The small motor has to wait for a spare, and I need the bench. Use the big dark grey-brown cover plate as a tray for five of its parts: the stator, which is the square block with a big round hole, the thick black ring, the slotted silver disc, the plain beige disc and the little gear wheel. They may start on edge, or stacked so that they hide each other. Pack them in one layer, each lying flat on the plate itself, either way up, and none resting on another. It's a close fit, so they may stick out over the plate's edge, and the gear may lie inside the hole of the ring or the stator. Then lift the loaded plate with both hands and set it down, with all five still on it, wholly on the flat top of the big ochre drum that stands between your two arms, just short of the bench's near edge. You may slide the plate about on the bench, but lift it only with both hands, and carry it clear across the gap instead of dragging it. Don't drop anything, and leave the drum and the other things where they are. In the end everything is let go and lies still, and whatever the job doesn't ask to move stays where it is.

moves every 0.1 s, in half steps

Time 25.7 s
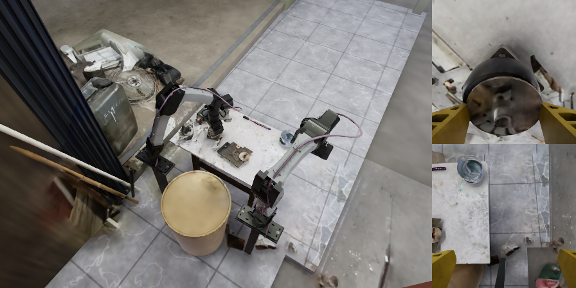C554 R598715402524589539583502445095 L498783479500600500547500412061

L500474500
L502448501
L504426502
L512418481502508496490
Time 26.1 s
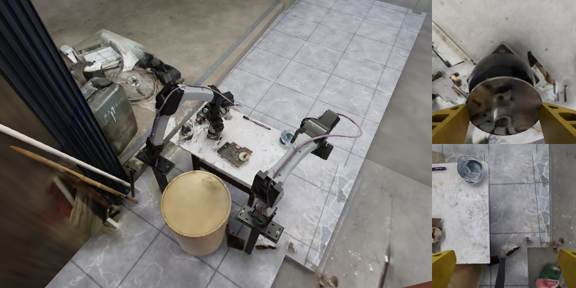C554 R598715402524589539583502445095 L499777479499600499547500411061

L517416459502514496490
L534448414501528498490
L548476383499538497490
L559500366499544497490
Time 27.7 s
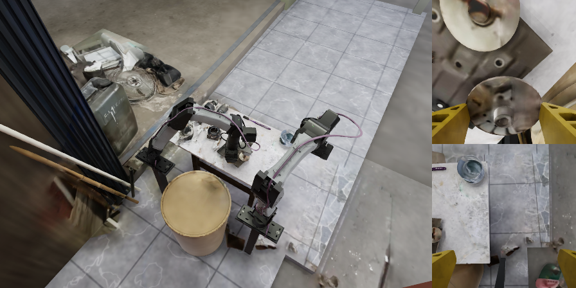C554 R598715402524589539583502445095 L520781434496600501496501400061

L505502498
L504502500
hold
hold
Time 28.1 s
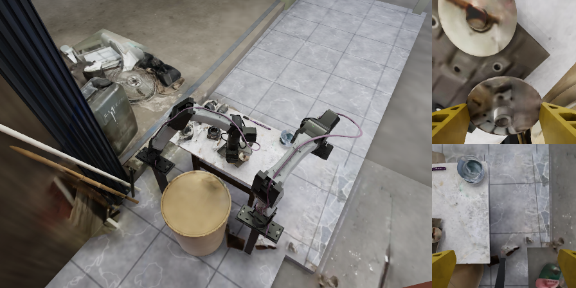C554 R598715402524589539583502445095 L521782434497600500496500400061

hold
hold
hold
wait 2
L499508502
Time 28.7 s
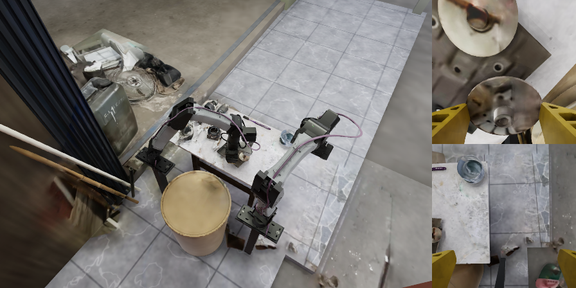C554 R598715402524589539583502445095 L521782434497600499495499400061

L501518503
L504526502
L510528503
L512528502
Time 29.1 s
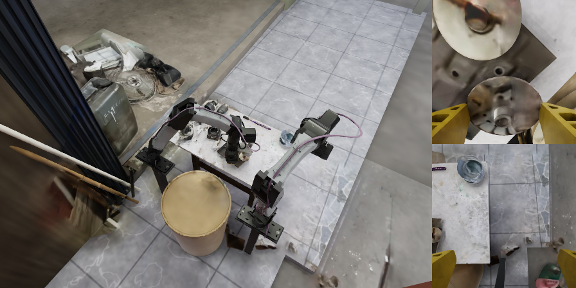C554 R598715402524589539583502445095 L521784434498600499496499400061

L512528502
L508522502
L506514501
L504508500
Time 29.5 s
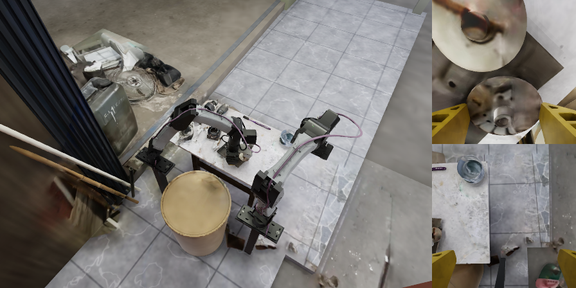C554 R598715402524589539583502445095 L522787435497600499496499400061

L504506500
L503506499
L502506501
hold
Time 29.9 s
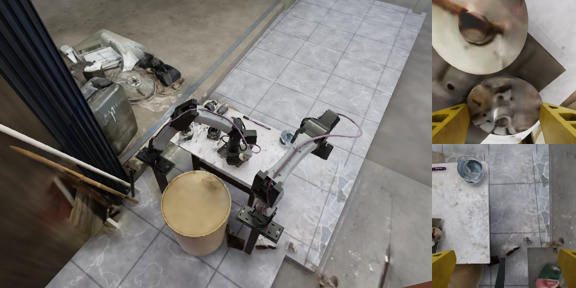C554 R598715402524589539583502445095 L522788435497600499496499400061

hold
L504498500501500498514
L504498500501500498514
L502498501501500498511
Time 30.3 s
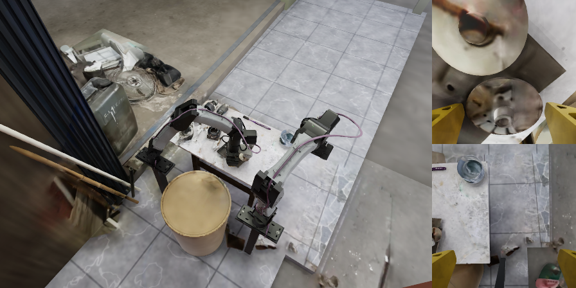C554 R598715402524589539583502445095 L522788435497600499496499400074

hold
L500486500
L500474500
L500444500
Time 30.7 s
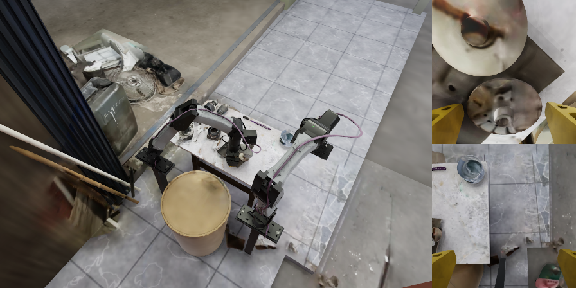C554 R598715402524589539583502445095 L523787435498600499496499400074

L497416501
L481404524501492498500
L462402546500484496500
L435420590501470489510
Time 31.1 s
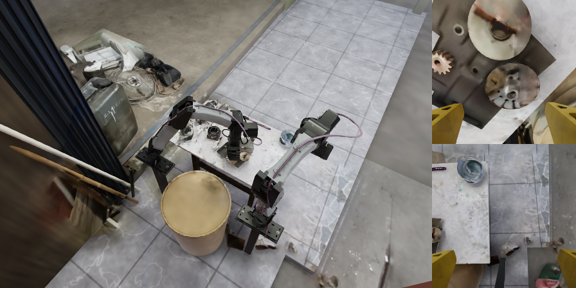C554 R598715402524589539583502445095 L522777439500600499500499400077

L421436621502458483510
L410456636504452480512
L426466640507450474507
L440470631509454471500
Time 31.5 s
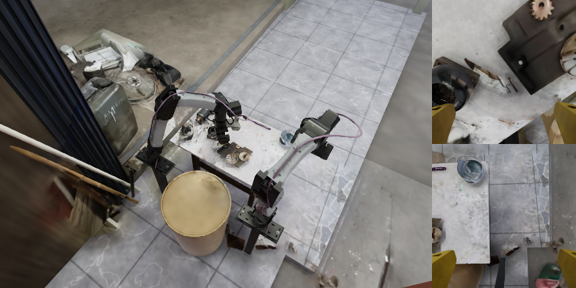C554 R598715402524589539583502445095 L506771462506600501526500404090

L446470628511456470500
L461490599511466474500
L473512574511474479500
L492524537508488484500
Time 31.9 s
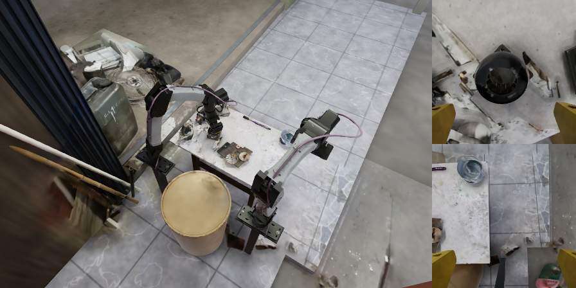C554 R598715402524589539583502445095 L497773479513599507546500411090

L506524514507496488500
L512506507507498488500
L513496505506500489500
L509494500504500493500
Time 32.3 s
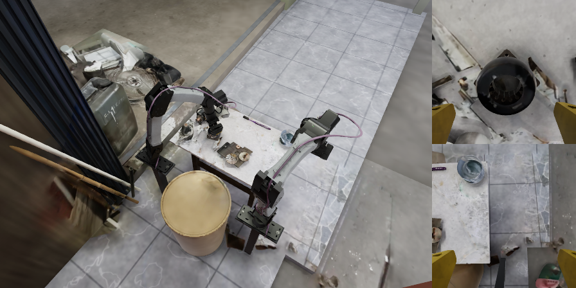C554 R598715402524589539583502445095 L498776480516598509547500411090

L505492498503500495500
L502492496
L502492496
L499492497
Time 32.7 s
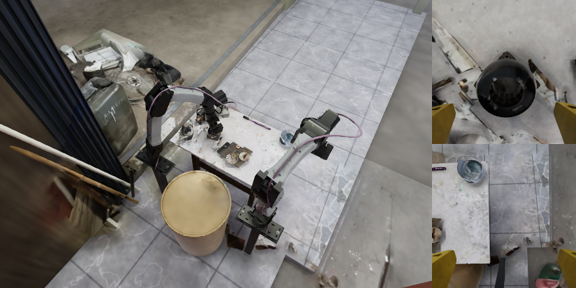C554 R598715402524589539583502445095 L498776480516598509547500411090

L499492497
L500490500
L503492499
L502496501
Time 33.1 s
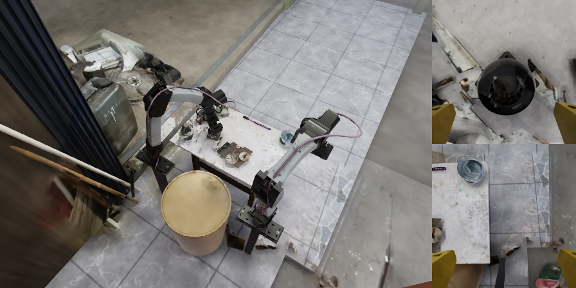C554 R598715402524589539583502445095 L498775480518598510547501411090

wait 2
L500510500
L500518500
L500538500
L500554500
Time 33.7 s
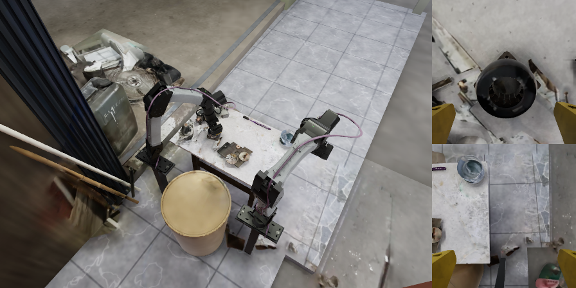C554 R598715402524589539583502445095 L498777480518598510547501411090

L504558502
L505560503
L507552504
L504546502
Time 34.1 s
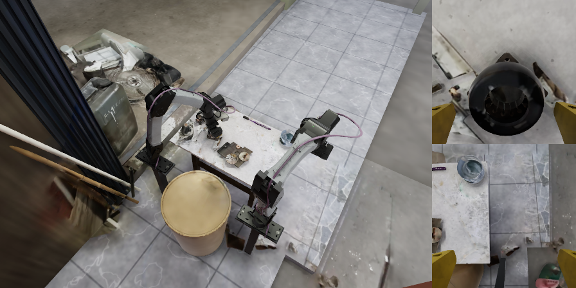C554 R598715402524589539583502445095 L498783480519598511547501411090

L504534502
L502526501
L498524499
L496522498
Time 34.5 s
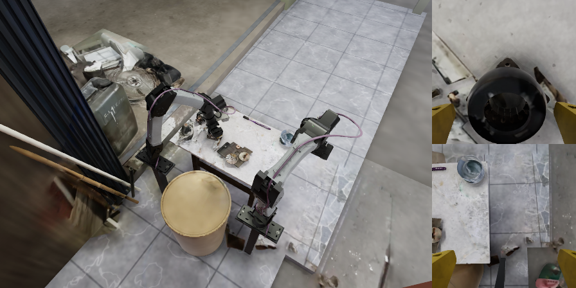C554 R598715402524589539583502445095 L499784481520597511547501411090

L495522497495500504500
L496524495495500504500
L496520495
L497512496
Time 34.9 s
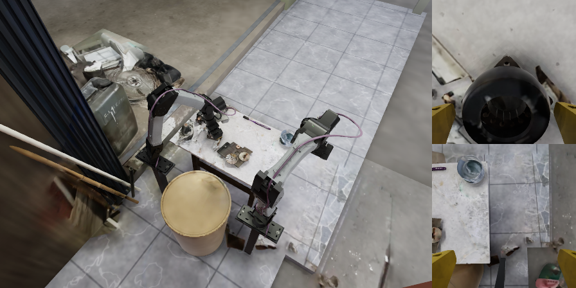C554 R598715402524589539583502445095 L498787480518598510546500411090

L498504499499500502469
L500500500500500500469
L500498500500500500484
L500500500500500500488
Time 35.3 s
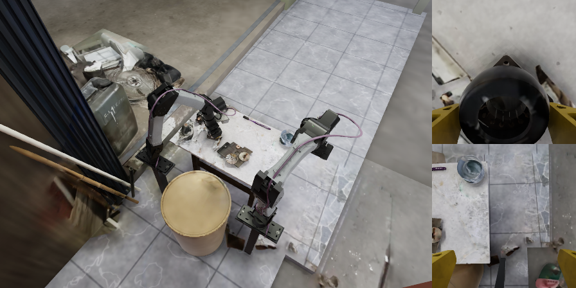C554 R598715402524589539583502445095 L498787480518598510546500411072

L500486500500500500488
L500474500500500500488
L500442500
L504412502
L528400485502514496490
L551398468503528495490
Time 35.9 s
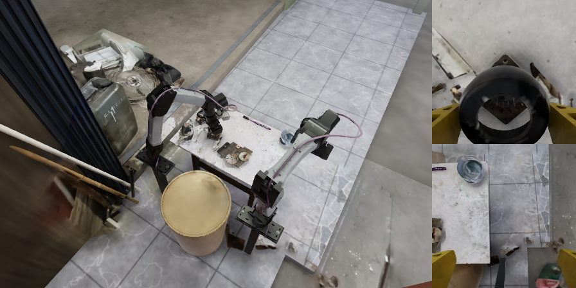C554 R598715402524589539583502445095 L500779480517598509545500411072

L584432431501552498490
L606466406499570502490
L613498397497578505490
L609516399495580509490
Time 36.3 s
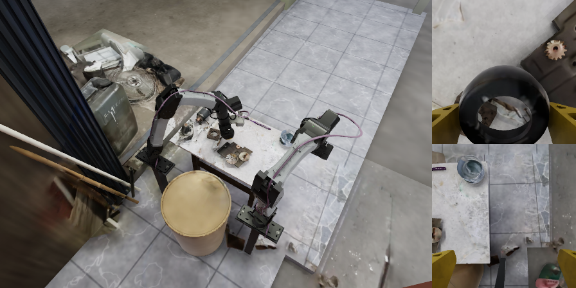C554 R598715402524589539583502445095 L519775466520598502513500401072

L590512419497572505490
L579504435499564502490
L546506459500544500490
L524512476500526500490
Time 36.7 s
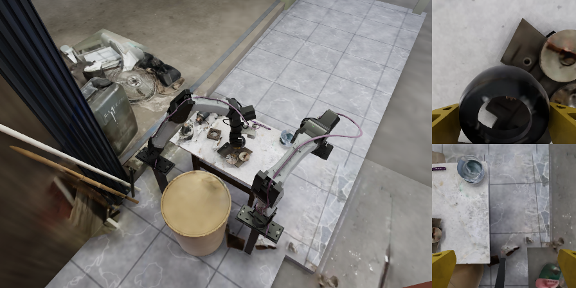C554 R598715402524589539583502445095 L532778455518598496484499401072

L506508489499514502490
L503500495498508499490
L502496496498506499490
L502494496
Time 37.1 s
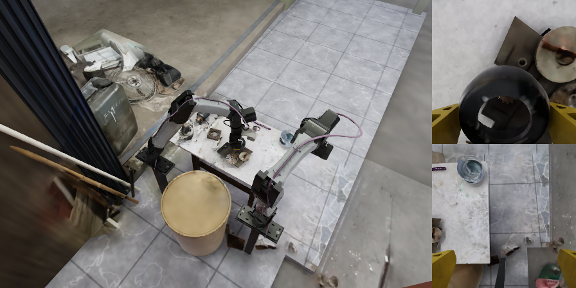C554 R598715402524589539583502445095 L532780455517598495481498402072

L502494496
L502494496
L501494498
L503494499
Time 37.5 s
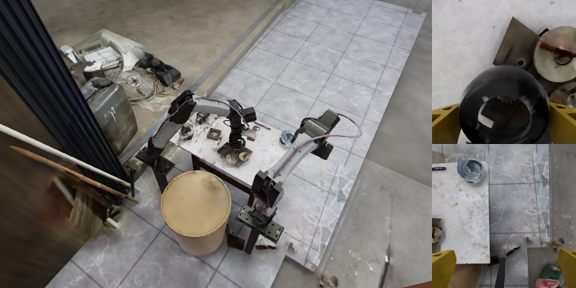C554 R598715402524589539583502445095 L532780454517598494479498402072

L502494501
L504494500
L504496500
L504496500
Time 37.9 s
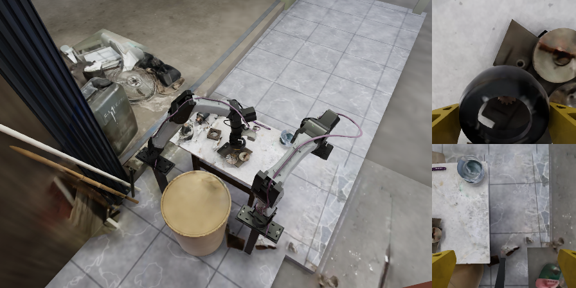C554 R598715402524589539583502445095 L532779454518598494479498402072

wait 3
L498510499
L496520498
L494532499
L494542499
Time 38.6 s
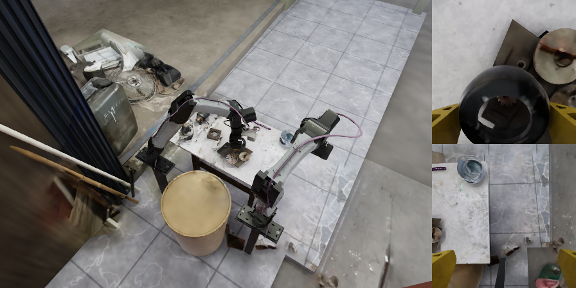C554 R598715402524589539583502445095 L532780454518598494479498402072

L494542499
L498538499
L498530499
L496522498
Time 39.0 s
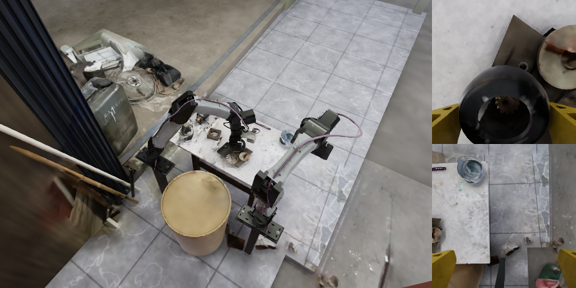C554 R598715402524589539583502445095 L532783454518598494479498402072

L496518500
L494518499
L491518500
L492518498
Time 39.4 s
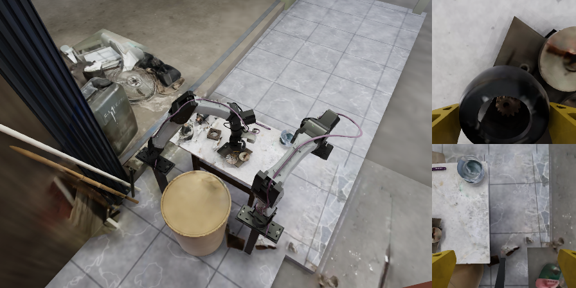C554 R598715402524589539583502445095 L532784454519598494479498402072

L492514498
L496508498
L500504500502500501514
L499500502502500501510
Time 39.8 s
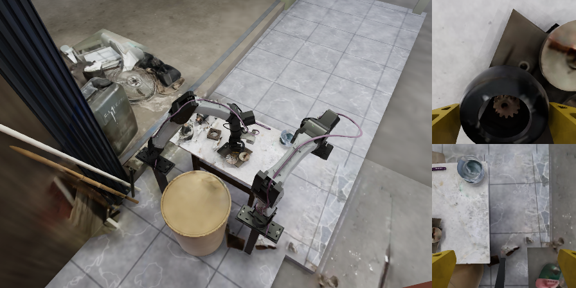C554 R598715402524589539583502445095 L532786454518598494479498402079

L499500502502500501507
hold
L499488502
L499474502
L499442502
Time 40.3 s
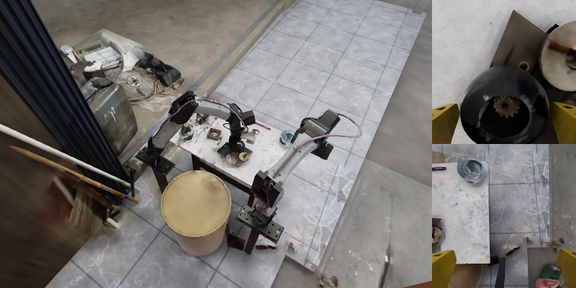C554 R598715402524589539583502445095 L532785454518598494479498402082

L501412503
L472406524503500504500
L437414542507502508500
L390440571509506516504
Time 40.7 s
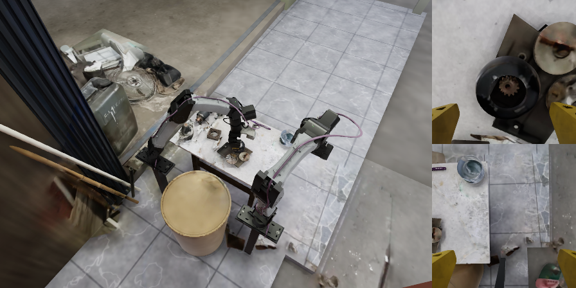C554 R598715402524589539583502445095 L529776457516599495478498402083

L363458597513510518500
L349478606511514522500
L354488602509518521500
L387506578507518517500
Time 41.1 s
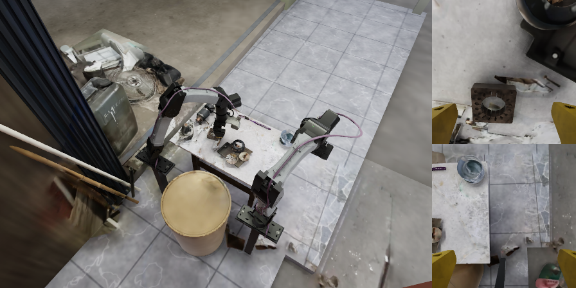C554 R598715402524589539583502445095 L510775472506600497478499402086

L411520557507518513500
L450522530505516507500
L479520514506514501500
L500502509507510495500
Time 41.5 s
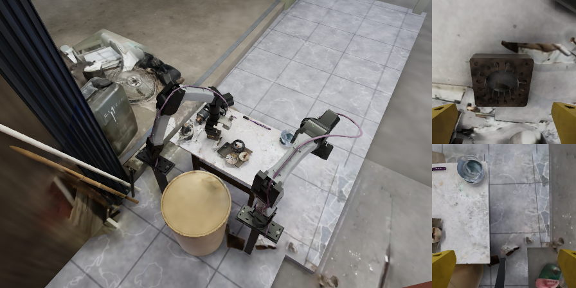C554 R598715402524589539583502445095 L498782479498600497473497404086

L501494507507506495500
L500488504505504496500
L498486504504504497500
L496484503
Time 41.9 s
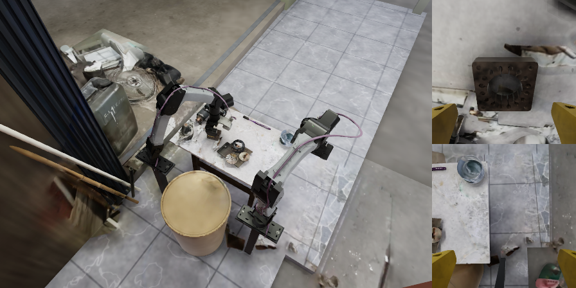C554 R598715402524589539583502445095 L499782480500600499472499404086

L497484501
L497484501
L497486501
L496488500
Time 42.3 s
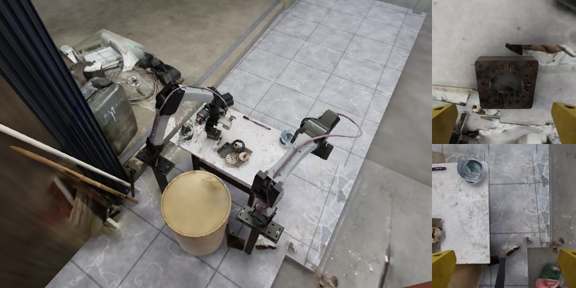C554 R598715402524589539583502445095 L499781480501600500471500404086

L496494498
L496498498
L496502498
hold
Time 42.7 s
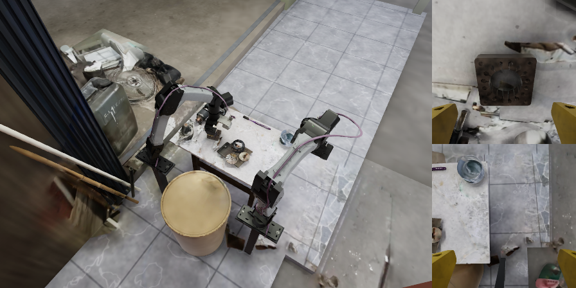C554 R598715402524589539583502445095 L498780480500600500471500404086

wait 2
L500512500
L501522498
L501542498500502500500
L504560502
